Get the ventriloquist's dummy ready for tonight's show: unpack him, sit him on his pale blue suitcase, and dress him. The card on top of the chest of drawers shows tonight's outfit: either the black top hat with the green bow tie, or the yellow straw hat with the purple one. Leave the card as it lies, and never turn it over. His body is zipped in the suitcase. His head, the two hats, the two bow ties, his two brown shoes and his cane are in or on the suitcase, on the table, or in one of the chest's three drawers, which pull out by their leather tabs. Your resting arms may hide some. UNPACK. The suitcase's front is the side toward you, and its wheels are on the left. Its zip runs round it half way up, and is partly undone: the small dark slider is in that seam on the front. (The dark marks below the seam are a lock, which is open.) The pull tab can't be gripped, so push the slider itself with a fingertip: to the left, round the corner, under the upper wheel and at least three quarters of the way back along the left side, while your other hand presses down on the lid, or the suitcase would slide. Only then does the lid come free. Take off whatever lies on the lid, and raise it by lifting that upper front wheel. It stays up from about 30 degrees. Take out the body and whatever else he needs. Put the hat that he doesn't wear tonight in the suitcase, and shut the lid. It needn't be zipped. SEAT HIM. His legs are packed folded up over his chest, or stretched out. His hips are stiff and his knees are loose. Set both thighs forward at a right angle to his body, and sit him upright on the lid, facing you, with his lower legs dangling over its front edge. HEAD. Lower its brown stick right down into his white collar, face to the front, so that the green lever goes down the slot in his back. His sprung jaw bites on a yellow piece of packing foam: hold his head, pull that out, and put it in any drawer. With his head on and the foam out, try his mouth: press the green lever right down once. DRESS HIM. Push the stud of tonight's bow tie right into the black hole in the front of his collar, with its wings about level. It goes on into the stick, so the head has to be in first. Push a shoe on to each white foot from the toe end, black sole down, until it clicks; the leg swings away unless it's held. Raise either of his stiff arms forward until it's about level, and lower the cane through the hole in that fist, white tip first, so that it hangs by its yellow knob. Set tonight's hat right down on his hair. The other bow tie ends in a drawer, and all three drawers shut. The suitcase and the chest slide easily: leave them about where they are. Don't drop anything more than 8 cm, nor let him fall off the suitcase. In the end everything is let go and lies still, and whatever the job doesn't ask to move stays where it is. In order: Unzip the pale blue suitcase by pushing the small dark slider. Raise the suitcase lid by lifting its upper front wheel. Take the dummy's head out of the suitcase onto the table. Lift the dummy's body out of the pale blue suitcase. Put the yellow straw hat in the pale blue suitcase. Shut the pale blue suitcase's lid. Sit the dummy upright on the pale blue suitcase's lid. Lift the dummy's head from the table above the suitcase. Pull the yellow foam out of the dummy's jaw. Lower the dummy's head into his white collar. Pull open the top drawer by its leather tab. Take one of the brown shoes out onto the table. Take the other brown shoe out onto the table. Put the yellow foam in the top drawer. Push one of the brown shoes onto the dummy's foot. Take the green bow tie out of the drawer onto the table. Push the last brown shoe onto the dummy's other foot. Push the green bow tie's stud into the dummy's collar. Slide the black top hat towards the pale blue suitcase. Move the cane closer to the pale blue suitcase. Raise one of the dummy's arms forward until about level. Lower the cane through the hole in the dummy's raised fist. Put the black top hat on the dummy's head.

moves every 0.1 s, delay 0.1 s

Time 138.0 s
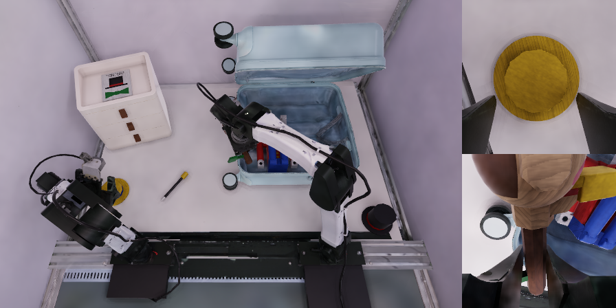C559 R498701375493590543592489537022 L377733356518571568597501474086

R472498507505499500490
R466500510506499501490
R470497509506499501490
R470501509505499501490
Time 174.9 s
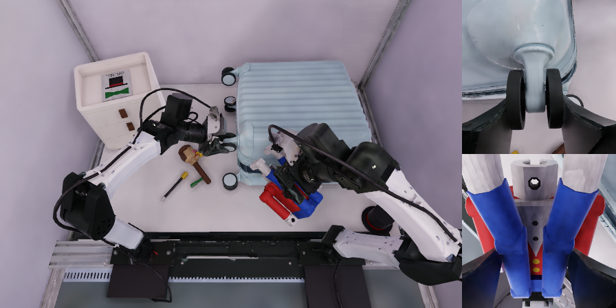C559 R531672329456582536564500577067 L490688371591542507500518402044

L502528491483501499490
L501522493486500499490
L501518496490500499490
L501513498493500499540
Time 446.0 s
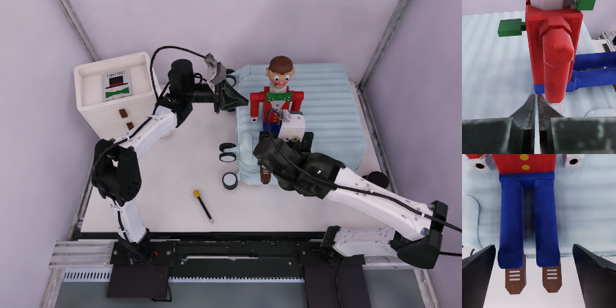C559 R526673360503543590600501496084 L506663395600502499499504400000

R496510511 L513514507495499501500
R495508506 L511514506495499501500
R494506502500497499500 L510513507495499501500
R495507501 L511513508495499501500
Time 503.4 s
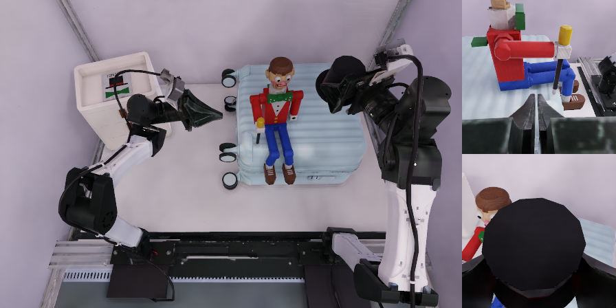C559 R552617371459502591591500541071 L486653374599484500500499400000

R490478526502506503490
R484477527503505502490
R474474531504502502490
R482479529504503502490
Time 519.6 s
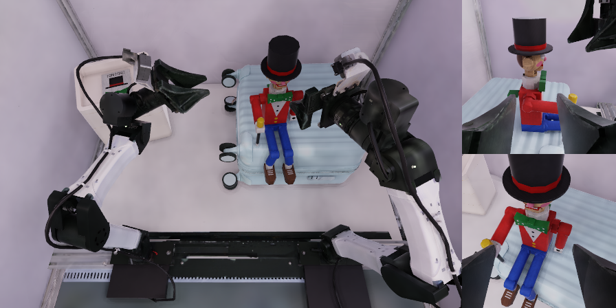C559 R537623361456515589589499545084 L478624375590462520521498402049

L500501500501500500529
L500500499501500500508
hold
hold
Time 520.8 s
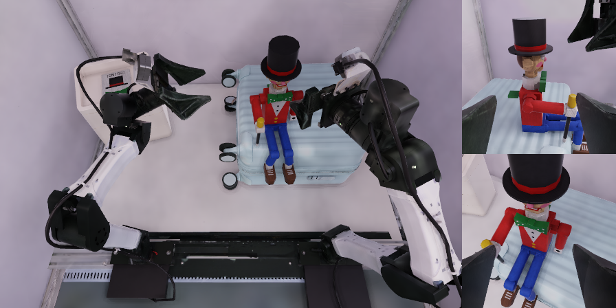C559 R537622361456514589590499544084 L478624375590461519521499402085

hold
hold
hold
hold
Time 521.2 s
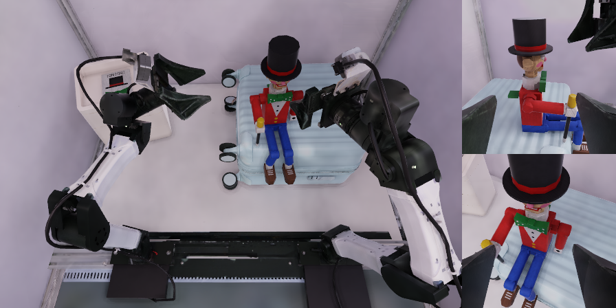C559 R537622361456514589590499544084 L478624375590461519521499402085

done
